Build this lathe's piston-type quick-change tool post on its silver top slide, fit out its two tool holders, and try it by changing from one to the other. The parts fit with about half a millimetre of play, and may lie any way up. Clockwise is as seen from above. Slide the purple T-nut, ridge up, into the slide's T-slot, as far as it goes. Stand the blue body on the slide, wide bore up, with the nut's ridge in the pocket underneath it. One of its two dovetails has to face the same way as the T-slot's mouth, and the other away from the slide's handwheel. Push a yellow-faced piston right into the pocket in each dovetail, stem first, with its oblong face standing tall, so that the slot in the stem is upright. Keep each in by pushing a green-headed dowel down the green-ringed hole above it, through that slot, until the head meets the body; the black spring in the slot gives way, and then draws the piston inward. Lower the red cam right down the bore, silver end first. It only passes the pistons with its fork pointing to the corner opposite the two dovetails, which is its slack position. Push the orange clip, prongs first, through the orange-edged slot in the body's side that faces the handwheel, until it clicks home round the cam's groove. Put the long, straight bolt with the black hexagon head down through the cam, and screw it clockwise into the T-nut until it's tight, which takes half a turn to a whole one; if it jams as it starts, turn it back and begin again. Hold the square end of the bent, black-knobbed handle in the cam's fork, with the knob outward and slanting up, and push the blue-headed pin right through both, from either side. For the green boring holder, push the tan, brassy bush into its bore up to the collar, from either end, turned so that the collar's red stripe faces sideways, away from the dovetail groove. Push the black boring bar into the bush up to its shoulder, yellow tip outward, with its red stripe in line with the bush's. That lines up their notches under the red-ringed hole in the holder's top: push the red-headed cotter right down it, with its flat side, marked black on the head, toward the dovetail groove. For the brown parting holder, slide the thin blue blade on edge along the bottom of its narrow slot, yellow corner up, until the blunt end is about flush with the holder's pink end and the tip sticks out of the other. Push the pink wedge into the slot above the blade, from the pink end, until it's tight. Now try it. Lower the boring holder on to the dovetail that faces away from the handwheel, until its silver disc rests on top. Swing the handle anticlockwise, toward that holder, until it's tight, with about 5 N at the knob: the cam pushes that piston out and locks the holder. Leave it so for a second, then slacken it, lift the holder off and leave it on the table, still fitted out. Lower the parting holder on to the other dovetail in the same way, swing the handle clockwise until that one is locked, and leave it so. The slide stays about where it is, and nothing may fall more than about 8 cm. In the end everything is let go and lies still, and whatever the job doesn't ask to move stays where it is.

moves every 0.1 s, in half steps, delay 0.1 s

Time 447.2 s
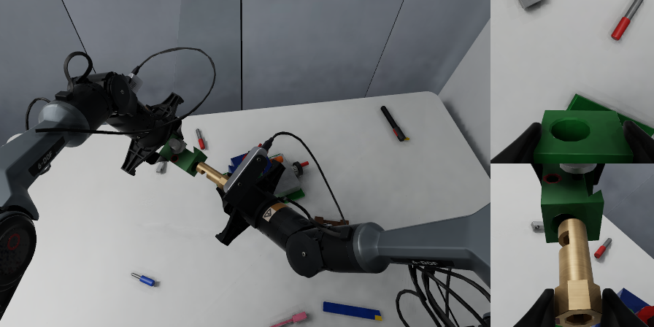C556 R493640326443544570560464571028 L467642347521593529552464578049

R498516500
R500516498497500496490
R500516498497500496490
R500516498
R502516498
R502514498
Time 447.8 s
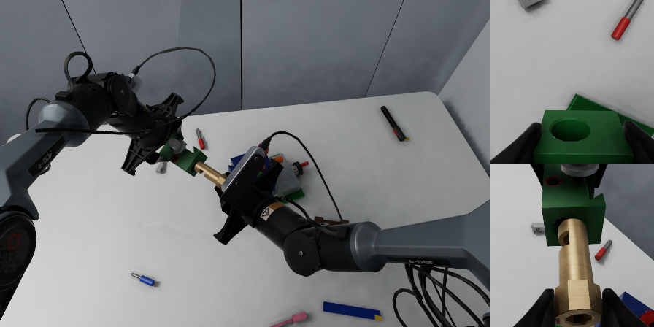C556 R493641327444544570560464571028 L467642347521593529552464578049

R500508498
R500504500
hold
hold
hold
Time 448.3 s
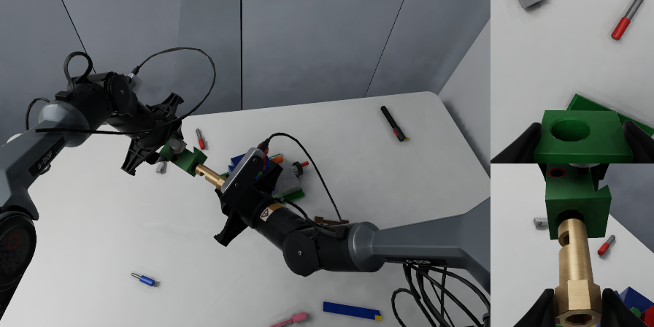C556 R493642326444546569560464572028 L467642347521593529552464578049

hold
R500500498
R500498498
R498500500
R497500504
R495498505
R496500503
R494500503
R494500503
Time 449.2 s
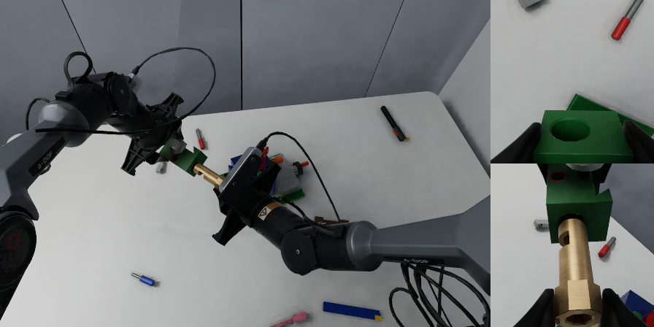C556 R492642327444545569560464572028 L467642347521593529552464578049

R493500505
R495500505
R495502505
R497502506
R495500505
